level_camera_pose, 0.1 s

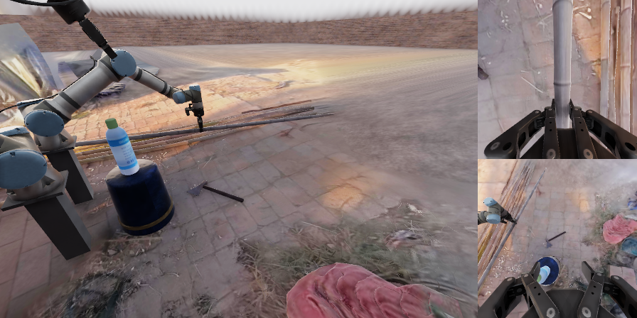R -400 58 720, 40 88 26, 53 1 -85, 88. L -285 605 1400, 2 100 0, -26 0 96, 27. Camera 848, 0 52 85, 100 0 0
R400514430540588526553501415088 L429651600502600500474500596027

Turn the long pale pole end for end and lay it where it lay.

L431655599503600501473500596000
